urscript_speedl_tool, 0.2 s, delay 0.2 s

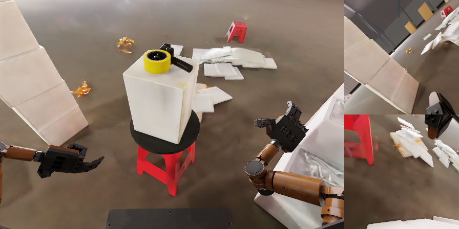R 515 641 573, -15 69 71, -98 -4 -17, 150, tips -94 -46 167, -184 -206 116, -160 -231 111, -37 -91 43, -19 -109 36. L -509 764 461, -31 40 86, 95 6 31, 151, tips -94 46 167, -183 207 115, -159 232 111, -37 91 43, -18 109 35. Base. Head 0 46. Camera 690, 1 72 69, 100 -1 0

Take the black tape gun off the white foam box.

speedl(in_tool([0.000, 0.000, 0.000, 0.00, 0.00, 0.00]), a=5) # right
rq_move(0) # right
set_thumb([0.000, 0.000, 0.000]) # right
set_index([0.000, 0.000, 0.000]) # right
set_middle([0.000, 0.000, 0.000]) # right
set_ring([0.000, 0.000, 0.000]) # right
set_little([0.000, 0.000, 0.000]) # right
speedl(in_tool([0.000, 0.000, 0.000, 0.00, 0.00, 0.00]), a=5) # left
rq_move(0) # left
set_thumb([0.000, 0.000, 0.000]) # left
set_index([0.000, 0.000, 0.000]) # left
set_middle([0.000, 0.000, 0.000]) # left
set_ring([0.000, 0.000, 0.000]) # left
set_little([0.000, 0.000, 0.000]) # left
set_base([0.046, -0.021, 0.03])
set_head([0.00, 0.00])
